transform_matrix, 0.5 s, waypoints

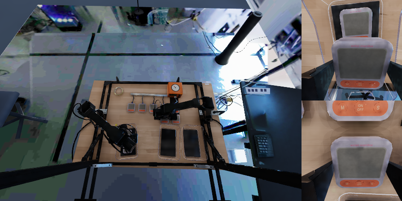R -9 -101 27, 0 -1 -100, -1 -100 1, 70. L -198 200 144, 0 1 -100, 2 -100 -1, 70. Camera -275 24 1013, 41 0 -91, 1 -100 1
right matrix: 1.000 -0.015 -0.004 -0.009 -0.015 -1.000 -0.015 -0.101 -0.004 0.015 -1.000 0.027; gripper: 0.070
left matrix: 1.000 0.019 0.004 -0.198 0.019 -1.000 0.009 0.200 0.004 -0.009 -1.000 0.144; gripper: 0.070

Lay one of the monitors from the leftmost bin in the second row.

right matrix: 1.000 -0.015 -0.004 -0.009 -0.015 -1.000 -0.015 -0.101 -0.004 0.015 -1.000 0.025; gripper: 0.080
left matrix: 1.000 0.019 0.005 -0.198 0.019 -1.000 0.011 0.200 0.005 -0.011 -1.000 0.144; gripper: 0.056
